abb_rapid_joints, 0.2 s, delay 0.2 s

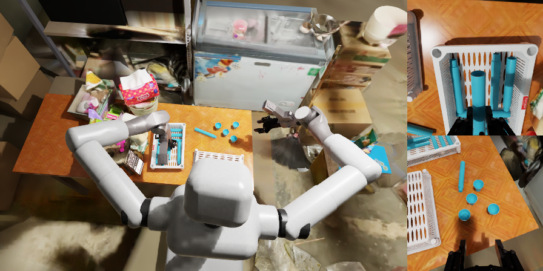R joints 105 53 -132 -77 67 3 46, 510 -217 181, 20 63 -75, 95 -31 0, 45. L joints -107 46 133 -100 16 -32 -50, 389 231 103, 1 0 -100, -8 100 0, 18. Camera -125 30 1257, 46 2 -89, 7 -100 1
T_ROB_R: MoveAbsJ [104.7,53.5,-131.8,-77.4,67.2,3.0,46.4], vmax, fine, tool0;
T_ROB_R: g_MoveTo 45.4;
T_ROB_L: MoveAbsJ [-107.4,46.0,133.1,-99.8,16.3,-32.4,-50.2], vmax, fine, tool0;
T_ROB_L: g_MoveTo 18.2;

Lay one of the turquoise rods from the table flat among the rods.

T_ROB_L: MoveAbsJ [-105.1,45.7,133.7,-98.9,18.7,-31.5,-48.1], vmax, fine, tool0;
T_ROB_L: g_MoveTo 4.6;
